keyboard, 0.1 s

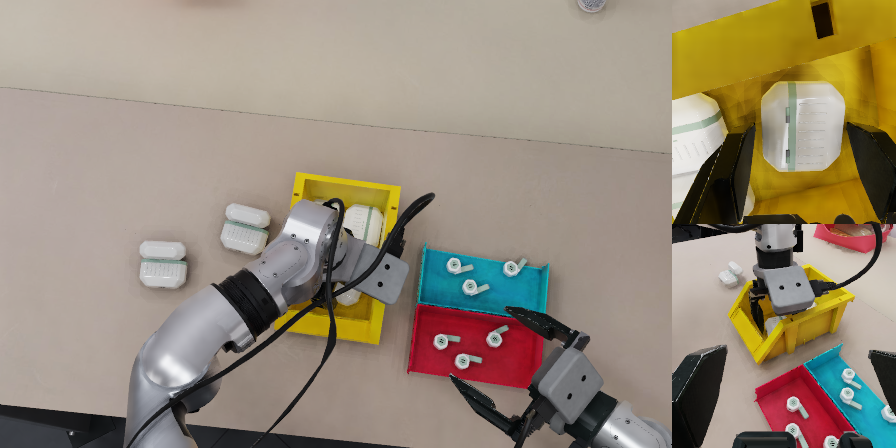R 148 837 129, -72 33 61, 64 -2 77, 82. L 7 983 227, 19 98 -8, -40 0 -92, 53. Camera 1005, 0 96 29, 100 0 0

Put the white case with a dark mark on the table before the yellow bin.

L> s1
